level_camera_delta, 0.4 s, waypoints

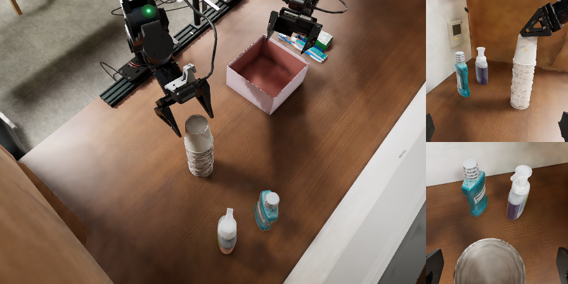R -41 607 360, 46 56 -68, -82 -2 -58, 82. L 194 622 617, -45 1 -89, -89 -2 45, 95. Camera 871, 0 89 46, 100 0 0

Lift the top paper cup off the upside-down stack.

R503514506504500500499 L500500500
